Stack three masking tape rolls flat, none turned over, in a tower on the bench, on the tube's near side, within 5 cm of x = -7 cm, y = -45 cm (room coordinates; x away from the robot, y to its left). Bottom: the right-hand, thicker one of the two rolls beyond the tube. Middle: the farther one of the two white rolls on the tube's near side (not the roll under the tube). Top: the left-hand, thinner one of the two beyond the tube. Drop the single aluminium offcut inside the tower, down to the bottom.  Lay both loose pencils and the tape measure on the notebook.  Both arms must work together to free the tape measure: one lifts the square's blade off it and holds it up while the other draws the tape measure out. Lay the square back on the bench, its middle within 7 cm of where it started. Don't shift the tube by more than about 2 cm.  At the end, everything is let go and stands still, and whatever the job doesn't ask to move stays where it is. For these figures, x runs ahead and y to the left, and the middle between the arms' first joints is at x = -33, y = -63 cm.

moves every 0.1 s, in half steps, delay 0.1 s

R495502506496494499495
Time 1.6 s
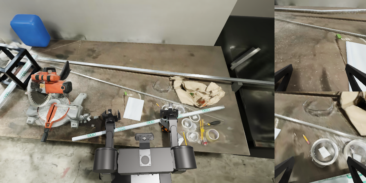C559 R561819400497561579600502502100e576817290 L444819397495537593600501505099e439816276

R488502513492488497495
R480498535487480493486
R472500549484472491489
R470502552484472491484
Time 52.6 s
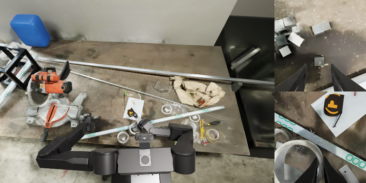C559 R494818364471590533572499569011e582790348 L401836370508590542599499484044e369745295

R384518456499476502500
R406540460498476499500
R426556466497478498500e441502507
R470562481495490496500e473500503
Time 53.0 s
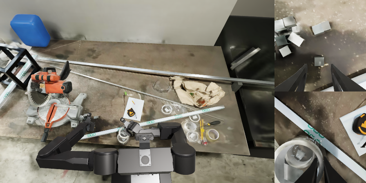C559 R474824358464589527560500580011e567790352 L401836370508590542599499484044e369745295

R493550493498496496500
R500532500
R504532495
R503524490
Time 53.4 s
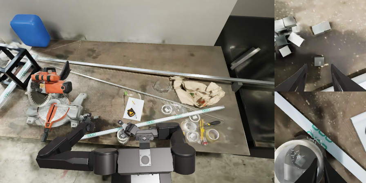C559 R472830359464589528558498581011e565791352 L401836370508590542599499484044e369745295

R503518485
R502512484
R501510486
R501510486
R502510487
R503510485
R501508486
R501508486
R501508486
R502510487
R502510487
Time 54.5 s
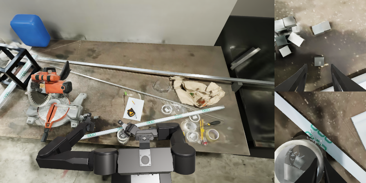C559 R472832358464589527558498581011e565791351 L401836370508590542599499484044e369745295

R501506488
R501506491
R500506490
R501506488
R503506490
R501506491
R500506490
R503506490
R500506490
R501506491
R500506490
R501506488
R501506491
R501506488
R499506487
R499506487
R501506488
R501506488
R501506488
R500504490
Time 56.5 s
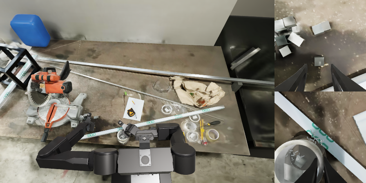C559 R472833357464590526558499581011e565792351 L401836370508590542599499484044e369745295

R499500494
hold
hold
R500500500500500500515
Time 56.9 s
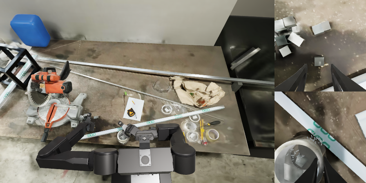C559 R473833357465590526558499582011e565792350 L401836370508590542599499484044e369745295

R500500500500500500515
R500500500500500500510
hold
hold
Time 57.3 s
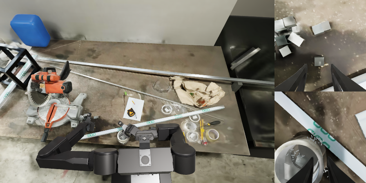C559 R473833357465590526558499582026e565791351 L401836370508590542599499484044e369745295

hold
R500468500
R500436500
R516408519505504504500
R533394543510508507500
R566422559510510507500e567438541
